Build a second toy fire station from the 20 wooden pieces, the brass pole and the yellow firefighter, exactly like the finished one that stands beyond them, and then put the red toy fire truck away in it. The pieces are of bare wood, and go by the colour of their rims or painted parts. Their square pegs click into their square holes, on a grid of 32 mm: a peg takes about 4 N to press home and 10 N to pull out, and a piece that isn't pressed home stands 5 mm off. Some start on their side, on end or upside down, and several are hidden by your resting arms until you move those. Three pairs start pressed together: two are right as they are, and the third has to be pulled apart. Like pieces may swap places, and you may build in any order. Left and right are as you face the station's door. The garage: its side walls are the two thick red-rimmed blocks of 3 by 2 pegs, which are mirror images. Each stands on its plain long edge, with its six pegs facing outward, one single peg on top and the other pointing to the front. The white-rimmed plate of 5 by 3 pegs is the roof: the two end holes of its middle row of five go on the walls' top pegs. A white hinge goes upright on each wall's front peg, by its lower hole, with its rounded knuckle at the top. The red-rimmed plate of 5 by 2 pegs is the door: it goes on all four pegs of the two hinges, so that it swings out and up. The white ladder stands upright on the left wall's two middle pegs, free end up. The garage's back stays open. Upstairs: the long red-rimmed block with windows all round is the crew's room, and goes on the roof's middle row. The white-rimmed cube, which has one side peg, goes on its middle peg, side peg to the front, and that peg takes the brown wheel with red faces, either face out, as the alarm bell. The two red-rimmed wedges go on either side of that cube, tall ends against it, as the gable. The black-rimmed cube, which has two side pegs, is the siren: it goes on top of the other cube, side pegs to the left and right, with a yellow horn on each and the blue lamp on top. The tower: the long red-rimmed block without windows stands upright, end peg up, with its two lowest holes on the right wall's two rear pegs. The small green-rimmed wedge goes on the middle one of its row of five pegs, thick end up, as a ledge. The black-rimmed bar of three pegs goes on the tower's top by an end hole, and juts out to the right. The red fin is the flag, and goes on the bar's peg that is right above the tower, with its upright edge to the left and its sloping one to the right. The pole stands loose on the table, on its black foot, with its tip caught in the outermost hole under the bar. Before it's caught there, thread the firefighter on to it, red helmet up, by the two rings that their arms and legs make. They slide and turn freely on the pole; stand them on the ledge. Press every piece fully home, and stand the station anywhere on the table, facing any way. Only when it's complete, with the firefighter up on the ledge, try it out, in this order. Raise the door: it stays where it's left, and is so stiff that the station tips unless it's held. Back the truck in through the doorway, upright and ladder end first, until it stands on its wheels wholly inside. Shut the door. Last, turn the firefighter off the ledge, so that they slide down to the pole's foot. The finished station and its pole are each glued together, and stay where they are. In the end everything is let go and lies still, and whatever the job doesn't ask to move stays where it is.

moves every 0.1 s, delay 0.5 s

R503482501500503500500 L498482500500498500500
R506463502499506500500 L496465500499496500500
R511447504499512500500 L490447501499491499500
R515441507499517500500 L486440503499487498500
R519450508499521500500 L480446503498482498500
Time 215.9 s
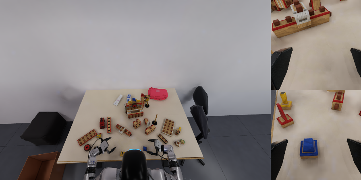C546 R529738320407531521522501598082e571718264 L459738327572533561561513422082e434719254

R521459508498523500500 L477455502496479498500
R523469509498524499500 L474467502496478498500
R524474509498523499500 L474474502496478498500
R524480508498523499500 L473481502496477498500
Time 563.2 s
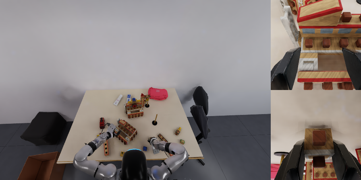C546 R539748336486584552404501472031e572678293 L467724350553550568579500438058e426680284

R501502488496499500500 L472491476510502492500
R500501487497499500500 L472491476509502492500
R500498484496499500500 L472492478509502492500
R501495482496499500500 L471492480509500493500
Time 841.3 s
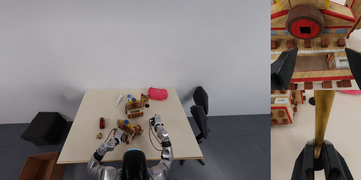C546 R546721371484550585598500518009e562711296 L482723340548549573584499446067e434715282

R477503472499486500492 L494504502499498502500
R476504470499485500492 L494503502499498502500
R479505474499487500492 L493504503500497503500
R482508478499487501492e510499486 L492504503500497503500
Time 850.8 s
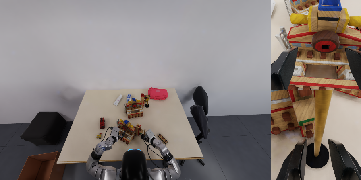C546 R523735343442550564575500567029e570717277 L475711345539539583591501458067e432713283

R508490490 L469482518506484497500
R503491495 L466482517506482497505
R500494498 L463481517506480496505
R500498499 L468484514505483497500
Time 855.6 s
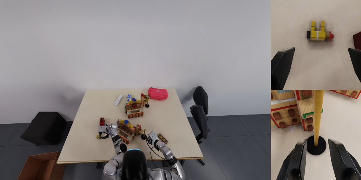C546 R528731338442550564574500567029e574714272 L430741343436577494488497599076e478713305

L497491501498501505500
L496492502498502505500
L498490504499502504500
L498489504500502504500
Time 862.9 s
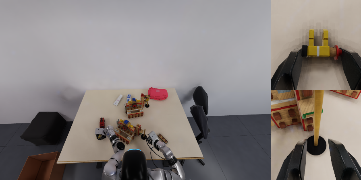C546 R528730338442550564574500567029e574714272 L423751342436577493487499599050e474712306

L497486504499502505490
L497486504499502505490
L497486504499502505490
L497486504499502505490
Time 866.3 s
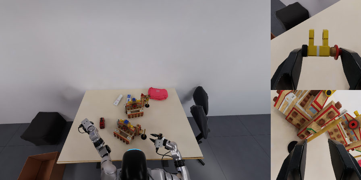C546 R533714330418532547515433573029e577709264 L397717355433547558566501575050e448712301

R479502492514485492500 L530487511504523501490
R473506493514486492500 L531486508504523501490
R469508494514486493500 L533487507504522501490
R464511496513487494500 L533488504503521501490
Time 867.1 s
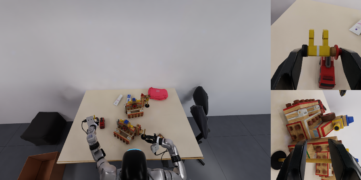C546 R521712325410534529480411542029e574712272 L416709365478538590596493527050e440712295

R481508500503496499500 L535493492501521502490
R491504500 L537493491501522502490
R498502500 L539496488500522501490
R498500500 L538498486500522501490
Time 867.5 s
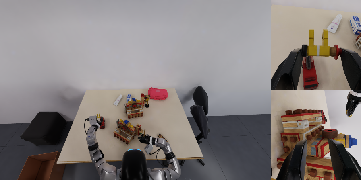C546 R509716324409536522470408526029e570717278 L426705366500533594600491503050e437711293

R498499500 L537501483499522502490
R498499499 L537502482498522502490
R498499499 L524502488498514502490
R498499499 L522505486498513502490
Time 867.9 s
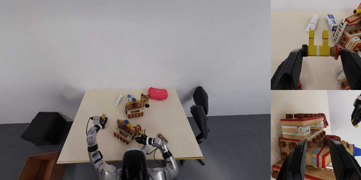C546 R504719324409537520467408522029e567718280 L440702364525530592597490477050e436711291

R498499499 L524507482497515503490
R498499499 L519507485497513503490
R498499499 L520507483497513503490
R498499499 L523510480495515502490
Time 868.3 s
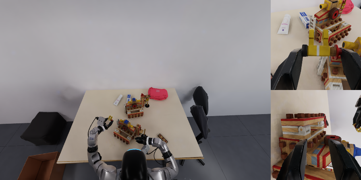C546 R504719324409537520467408522029e567718280 L452702359548530583588490453050e434710290

L519509483496512502490
L519511481495513503490
L522513478494514503490
L518512481495512503490
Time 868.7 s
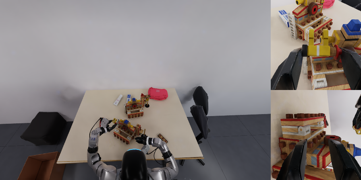C546 R504719324409537520467408522029e567718280 L462703353563532570576490436050e433710289

L518514480494512503490
L520517477493513503490
L518515479494512503490
L518517479493512503490
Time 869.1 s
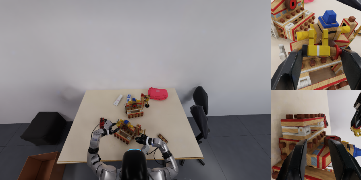C546 R504719324409537520467408522029e567718280 L470705348573534558565488425050e433710288

L520519477492512503490
L520519478492511503490
L520519481492510503490
L518519485493507504490e502501503
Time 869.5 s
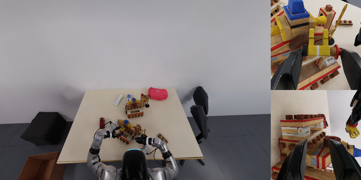C546 R504719324409537519467408521029e567719280 L479709338583539539548484414050e433710287

L516517488495506503490
L513515490495504503490
L508511495497502502490
L507510498497501502490
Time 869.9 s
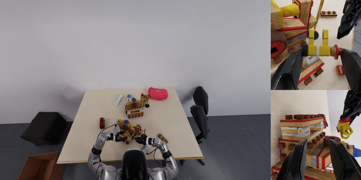C546 R504719324409537519467408521029e567719281 L487714331587543522534478409050e434711288

L505509501
L505509502
L504509504499498503490
L505509503499499503490
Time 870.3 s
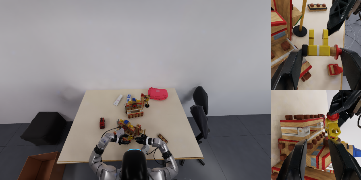C546 R504719324409537519467408521029e567719281 L494718326588545512526473407050e435712289

L506509502
R498499498 L505508502
L500506505500498502490
L498505505500497502490
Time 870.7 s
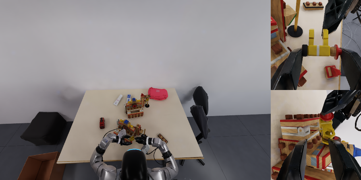C546 R504719324409537520467408522029e567719281 L497720324589546509524471407050e437714290

L497504505500497502490
L496504505500497502490
L496504505500497502490
L496504505500497502490
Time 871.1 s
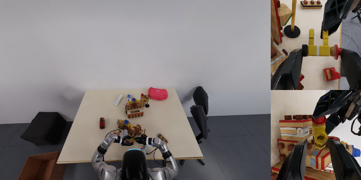C546 R504718324409536519468408521029e567719281 L499722324589546506522470407050e438715290

L496504505500497502490
L496504505500497502490
L496504505500497502490
L496504504500497502490
L497503502
L498502501
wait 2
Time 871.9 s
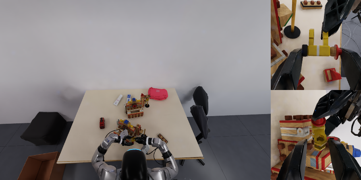C546 R504719324409536519468408521029e567719281 L500722324589546507522471407050e439715291

hold
R494503502501500498500
R488505504501500497500
R488504503501500497500
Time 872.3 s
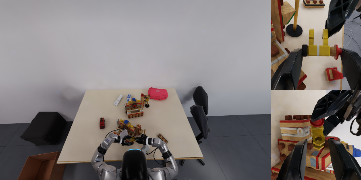C546 R504719324409536519468408522029e567719281 L499723325588547508524471407050e438715290

R490505502501499497500
R490505501
R490504502501499498500
R493503502
R494503502501500498500
R493503501
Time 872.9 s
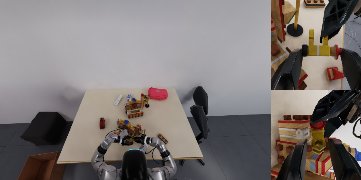C546 R501720325410539520465409520029e565719283 L499723325588547509525471408050e438715290

R493503501
R494502501501500498500
R494501501
R496501501
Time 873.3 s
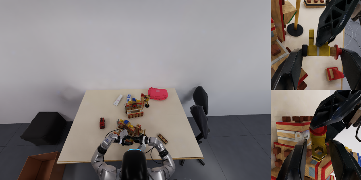C546 R498721326411541519463409519029e563720284 L499723325588547509525471408050e438715290

R497500499
R499499499500499500471
R499499499500499500471
R499500499500499500482
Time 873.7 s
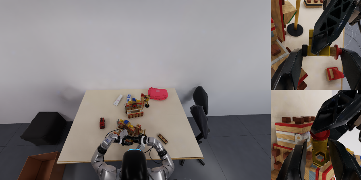C546 R496722326411542520462410519029e562721285 L499723325588547509525471408050e438715290

R499500499500499500482
R499500499500499500482
hold
hold
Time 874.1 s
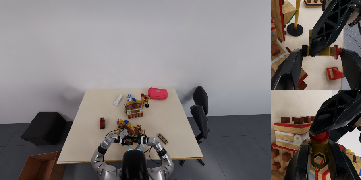C546 R495722326412542520461410518019e562721286 L499723325588547509525471408050e438715290

hold
hold
L501500500500500500515
L501500500500500500515
L501500500500500500513
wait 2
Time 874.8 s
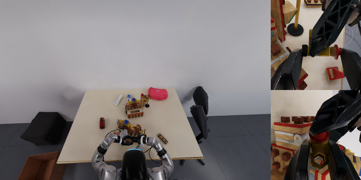C546 R495722326412543520461410518018e561721286 L499723325588547509525471408050e438715290

hold
hold
L496497499
L493495499
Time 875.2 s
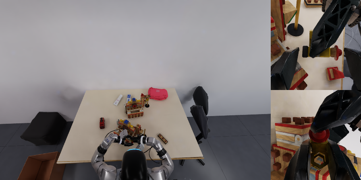C546 R495723326412543519460410518018e561721286 L499723325588547509525471408063e438715290

L488493499
L487492498
L489493498
L492493498
L493494498
L492495498
L492495499
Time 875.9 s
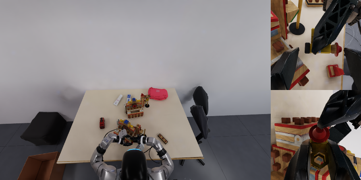C546 R495723326412543519460410518018e561721286 L496722325587548510526472408063e437713290

L492495499
L493496499
L495497499
L497498500
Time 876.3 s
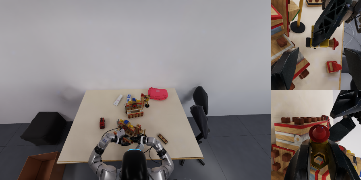C546 R495722326412543519460410518018e561721286 L493720325587548510526472408063e435712289

L498499500
hold
hold
hold
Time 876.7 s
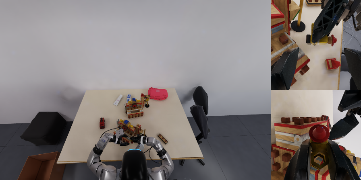C546 R495722326412543519460410518018e561721286 L491719324587548509525472407063e433710288

hold
hold
hold
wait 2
R511493494495504502490
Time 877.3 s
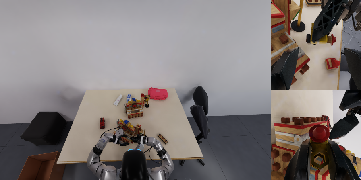C546 R495722326412543519460410518018e561721286 L491718324587548509525472407063e433710287

R523486487490507504490
R530480486486511505490
R530476489484512506490
R527476494483513506490
R525477498482513507490
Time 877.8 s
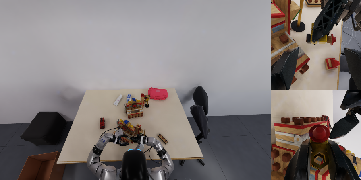C546 R495722326412542519461410518018e562720285 L490718324588547509525471408063e433710287

R523480502482513507490
R522482504481513506490
R520483506481513506490
R519484507481513506490
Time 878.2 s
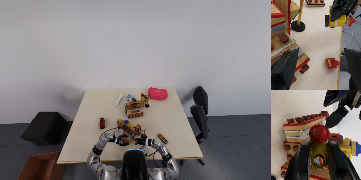C546 R505716322412541524469413537018e569718278 L490718324588547509525471408063e433710287

R518484509481514506490
R517484510481514505490
R517485511481514505490
R516487512480514506490
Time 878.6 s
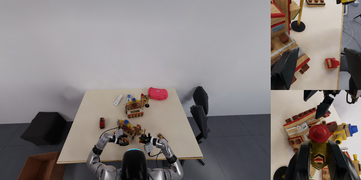C546 R512708322413540528483421559018e573714276 L490718324588547509525471408063e433710287

R516488513480514506490
R516488514480515506490
R515490515480515506490
R513492516480515506490
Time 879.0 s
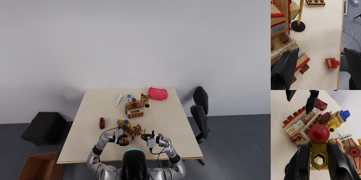C546 R517702325414540532496432574018e575709276 L490718324588547509525471408063e433710287

R510496518480515506490
R509499519479515506490
R505505521479515506490
R502509523479515505490
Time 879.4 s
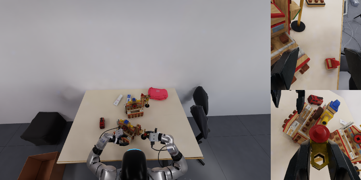C546 R521696329417542536513452587018e577703281 L490718324588547509525471408063e433710287

R496517523481514505490
R495522521484512504490
R495521517488509502490
R498515514491507501490
